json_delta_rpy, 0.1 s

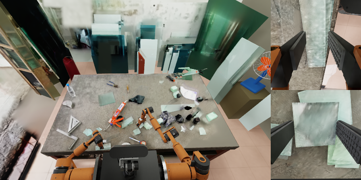R 568 -113 30, 8 7 -99, 59 -81 0, 63. L 343 298 46, 0 0 -100, -100 -10 0, 35. Camera -116 -14 1408, 67 -3 -74, -5 -100 0

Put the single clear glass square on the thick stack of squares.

{"right": {"position": {"x": 0.8, "y": -0.1, "z": 0.6}, "grip": 0.75}, "left": {"grip": 0.50}}
